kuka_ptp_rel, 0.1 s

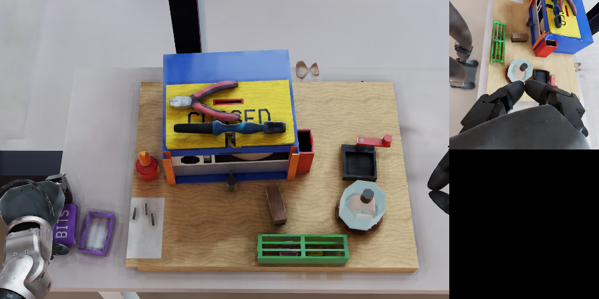R joints -1 -77 6 -5 22 5 3, 304 -245 189, 23 63 -74, 95 2 31, 0, tips -10 74 122, -9 82 120, -47 34 57. L joints -17 56 -35 15 18 22 2, 303 275 14, 4 -34 -94, 100 8 1, 67, tips 32 38 121, 33 115 127, 51 33 44. Camera 3 2 892, 45 3 -89, 4 -100 -1

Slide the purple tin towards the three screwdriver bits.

L: PTP_REL {A1 0.42, A2 1.28, A3 0.58, A4 -2.34, A5 -0.37, A6 1.07, A7 -1.06}
L: GRIP(74.1)
